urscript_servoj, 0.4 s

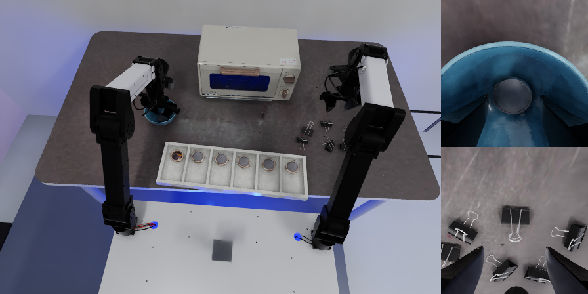R joints -10 127 123 -84 -1 -19, 432 -377 105, 1 0 -100, 17 -99 0, 58. L joints -6 125 99 -65 0 20, 412 260 31, 0 0 -100, -43 -90 0, 49. Camera -175 11 857, 49 2 -87, 6 -100 2
servoj([-0.1695, 2.2097, 2.1526, -1.4639, -0.0126, -0.3403]) # right
rq_move(86) # right
servoj([-0.1056, 2.1757, 1.7334, -1.1342, 0.0038, 0.3436]) # left
rq_move(113) # left

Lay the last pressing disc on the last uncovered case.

rq_move(85) # right
servoj([-0.1041, 2.1774, 1.7076, -1.0980, 0.0067, 0.3438]) # left
rq_move(111) # left
